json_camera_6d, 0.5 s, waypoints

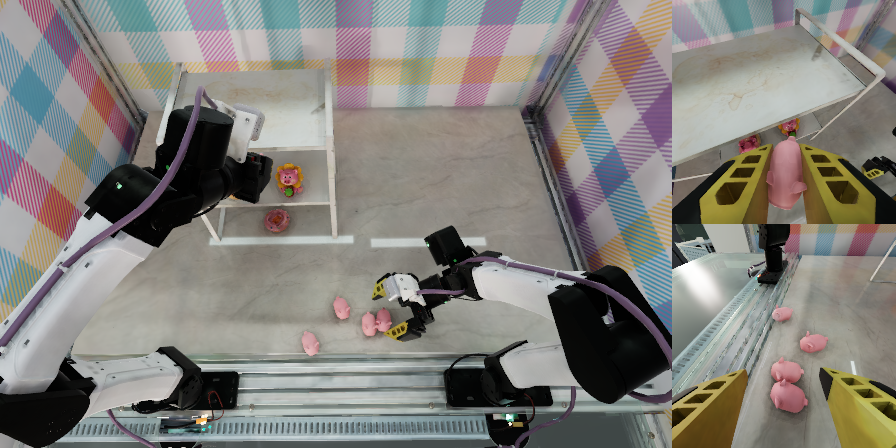R 95 181 800, -84 46 30, -27 -82 51, 72. L -134 -102 652, 27 -35 90, 94 29 -17, 23. Camera 854, -1 -50 -87
{"right": {"position": [0.095, 0.181, 0.800], "rotation": [-0.477, -0.346, -0.808, -0.266, -0.819, 0.508], "gripper": 0.072}, "left": {"position": [-0.134, -0.102, 0.652], "rotation": [0.205, -0.891, -0.404, 0.941, 0.294, -0.170], "gripper": 0.023}}

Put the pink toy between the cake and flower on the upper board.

{"right": {"position": [0.091, 0.182, 0.804], "rotation": [-0.476, -0.338, -0.812, -0.262, -0.827, 0.497], "gripper": 0.072}, "left": {"position": [-0.134, -0.196, 0.645], "rotation": [0.250, -0.692, -0.677, 0.694, 0.616, -0.372], "gripper": 0.020}}
